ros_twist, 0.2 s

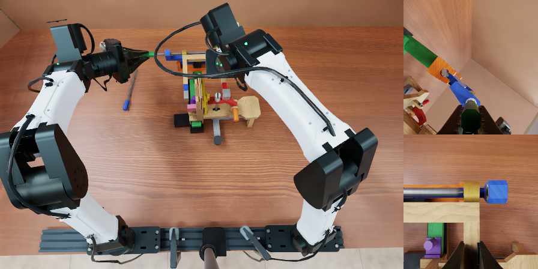R 448 -31 203, 49 5 -87, 5 -100 -3, 12. L 484 184 206, 48 -80 -35, 60 0 80, 14. Camera 62 30 787, 31 0 -95, -1 -100 0

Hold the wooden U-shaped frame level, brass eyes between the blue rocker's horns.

right_twist: {linear: {x: 0.000, y: 0.000, z: 0.000}, angular: {x: 0.00, y: 0.00, z: 0.00}}
right_gripper: {position: 0.000}
left_twist: {linear: {x: 0.000, y: -0.006, z: 0.002}, angular: {x: 0.00, y: 0.00, z: 0.00}}
left_gripper: {position: 0.000}
